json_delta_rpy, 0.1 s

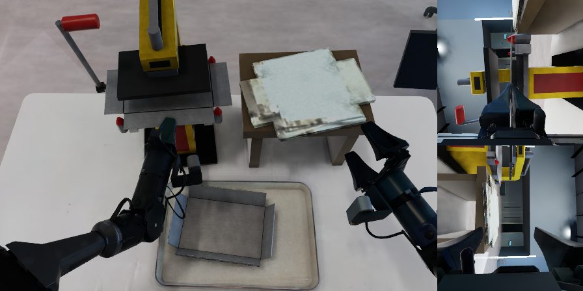R 339 -228 275, 89 46 -1, 1 -1 100, 99. L 403 136 231, 99 -13 -3, -3 3 -100, 2. Camera -3 2 878, 49 4 -87, 3 -100 -3

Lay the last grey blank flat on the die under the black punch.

{"right": {"rotation": {"roll": 0.2, "pitch": 0.1, "yaw": 0.0}}, "left": {"grip": 0.00}}
